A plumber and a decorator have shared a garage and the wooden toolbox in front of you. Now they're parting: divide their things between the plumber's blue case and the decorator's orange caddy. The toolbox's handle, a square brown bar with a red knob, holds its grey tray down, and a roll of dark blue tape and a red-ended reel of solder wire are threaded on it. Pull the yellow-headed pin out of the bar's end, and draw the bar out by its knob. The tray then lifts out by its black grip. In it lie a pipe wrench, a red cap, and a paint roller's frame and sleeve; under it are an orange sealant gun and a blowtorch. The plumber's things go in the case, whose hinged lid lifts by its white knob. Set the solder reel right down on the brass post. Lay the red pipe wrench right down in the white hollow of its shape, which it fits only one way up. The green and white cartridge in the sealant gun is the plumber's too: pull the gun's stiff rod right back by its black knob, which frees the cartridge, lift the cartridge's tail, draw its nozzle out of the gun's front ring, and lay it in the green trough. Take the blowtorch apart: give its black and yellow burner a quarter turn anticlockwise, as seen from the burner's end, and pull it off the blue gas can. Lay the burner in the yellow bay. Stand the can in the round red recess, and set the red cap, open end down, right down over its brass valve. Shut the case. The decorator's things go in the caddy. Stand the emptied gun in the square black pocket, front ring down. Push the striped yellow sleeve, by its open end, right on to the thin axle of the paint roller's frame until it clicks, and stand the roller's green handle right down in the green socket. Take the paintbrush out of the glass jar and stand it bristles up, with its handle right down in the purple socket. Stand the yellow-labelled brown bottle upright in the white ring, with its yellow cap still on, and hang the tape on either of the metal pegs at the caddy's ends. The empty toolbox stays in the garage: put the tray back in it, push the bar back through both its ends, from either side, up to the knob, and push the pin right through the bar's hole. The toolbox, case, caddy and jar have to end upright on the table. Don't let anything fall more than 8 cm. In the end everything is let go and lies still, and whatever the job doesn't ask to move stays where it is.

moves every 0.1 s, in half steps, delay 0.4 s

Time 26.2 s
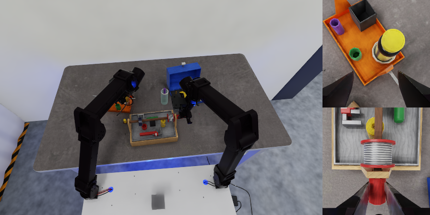C557 R524690362469595497486499599021 L449686394468588536560490579058

R500504500 L498492446487480465495
R500504500 L496490448487480465500
R500504500 L498488450487480465495
R500504500 L498488450487478465500
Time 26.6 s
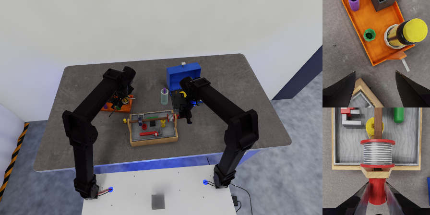C557 R524690363469595497487499599021 L449685384484595525546484587052

R500504500 L500488448487478465494
R500504500 L502488450487480465500
R500504500 L504486452487480465495
R500504500 L504486452487480465500
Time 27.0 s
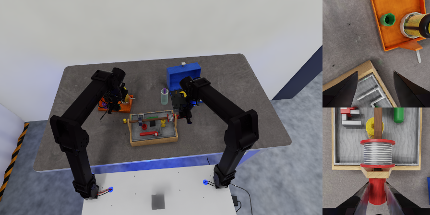C557 R524690363469595497487499599021 L447684375503599517531483594046

R500504500 L506484454489480465495
R500504500 L506482456489480465500
R500504500 L506486472494486475500
R500504500 L508486477494488479500
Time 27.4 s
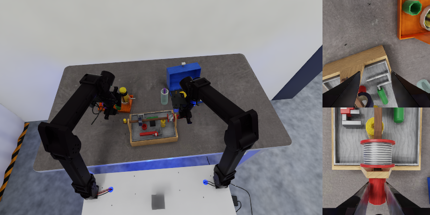C557 R524690363469595497487499599021 L447683366523597510515487598040

R500504500 L508486475494488479500
R500504500 L506486472492486477500
R500504500 L505488482495490484500
R500504500 L505490484495492488494
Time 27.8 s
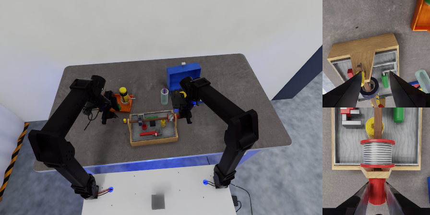C557 R524690363469595497487499599021 L448681360539592508502491600037

R500504500 L505488484497494488494
L506486480495492486500
R500504500 L508486481495492484500
R500504500 L508488481495490484500
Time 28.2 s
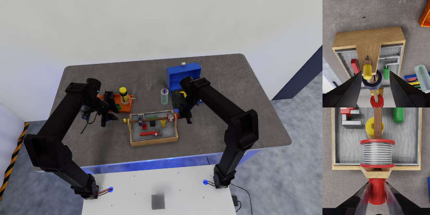C557 R524690363469595497487499599021 L448680356548587507494495600036

R500504500 L505490486497494490500
R500504500 L503492492498498496500
R500504500 L502494496
R500504500 L502494496
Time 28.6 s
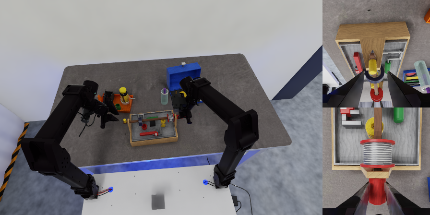C557 R524690363469595497487499599021 L449679354555583508489498599032

R500504500 L502494496
R500504500 L502494494
R500504500 L502494496
R500504500 L502494496
R500504500
R500504500
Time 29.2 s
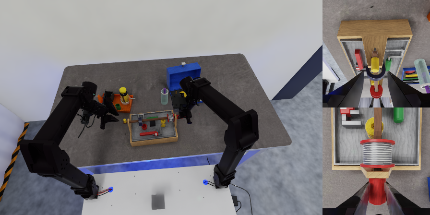C557 R524690363469595497487499599021 L449679353557582508488499599032

R500504500
R500504500
R500504500
L510514503
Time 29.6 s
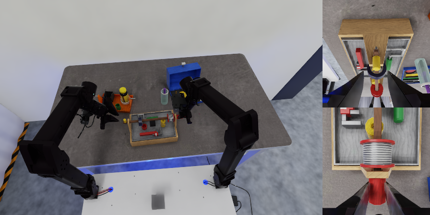C557 R524690363469595497487499599021 L450678353557582508487499599032

R500504500 L518526503500500498500
R500504500 L518530505
L513526507
R500504500 L512522505
R500504500 L510520505
L510518505
R500504500 L508516505
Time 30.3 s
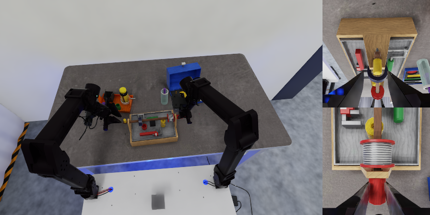C557 R524690363469595497487499599021 L452681353558581508488499599032

R500504500 L506516504
R500504500 L506518504
R500504500 L506518502
R500504500 L502512502500498500469
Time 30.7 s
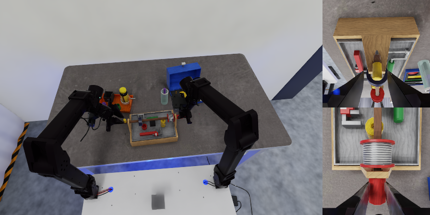C557 R524690363469595497487499599021 L454684353558581508488499599032

R500504500 L498508502500498500469
R500504500 L498506502500500500482
R500504500 L498504500500500500488
R500504500 L498504500500500500488
